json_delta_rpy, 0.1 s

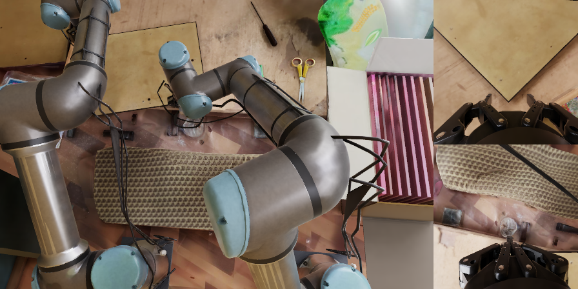R 516 172 36, 0 0 -100, -22 98 0, 0. L 795 574 25, 0 0 -100, -84 53 0, 88. Camera 80 3 976, 31 7 -95, 8 -100 -4

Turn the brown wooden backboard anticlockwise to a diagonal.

{"right": {"position": {"x": 3.5, "y": 0.8, "z": -0.8}}, "left": {"position": {"x": -2.3, "y": -3.9, "z": -0.5}}}
